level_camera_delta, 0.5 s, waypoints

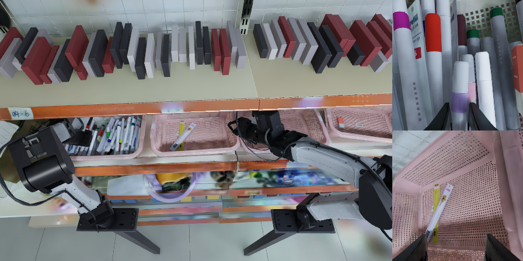R 139 719 483, -53 57 63, 73 69 -1, 46. L -481 832 507, -7 88 47, 98 14 -12, 16. Camera 867, -1 84 55, 100 1 0

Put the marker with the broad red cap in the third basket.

R436484498498498536501 L490502512502499504499
